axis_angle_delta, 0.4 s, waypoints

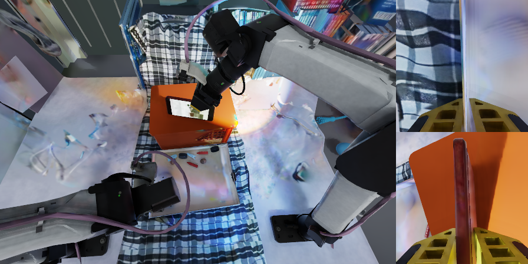R 341 -18 190, 0 57 -82, 96 -24 -16, 13. L 112 126 27, 25 1 -97, 4 -100 0, 3. Camera 48 -1 561, 47 -5 -88, -5 -100 3

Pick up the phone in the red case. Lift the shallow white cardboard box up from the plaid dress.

right position: 0.2 0.0 0.0; rotation: -0.46 -0.67 0.58 0.5; gripper: 5.2
left rotation: 0.38 0.70 -0.60 0.5; gripper: 4.3
